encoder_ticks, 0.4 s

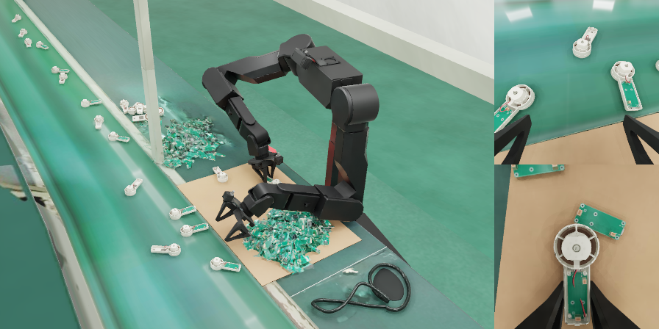R joints -60 33 112 -119 -43 13 51, 187 -47 12, -13 32 -94, 93 38 0, 25. L joints 2 -5 1 108 6 0 -57, 449 226 66, 80 -2 -60, -2 -100 1, 99. Camera 823 1487 1213, -28 -78 -56, -94 34 0
1360,2423,3327,695,1557,2200,2633,25,2076,1992,2056,3274,2115,2047,1400,99

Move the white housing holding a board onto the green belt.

1319,2436,3299,636,1490,2195,2681,20,2076,1992,2056,3274,2115,2047,1400,99
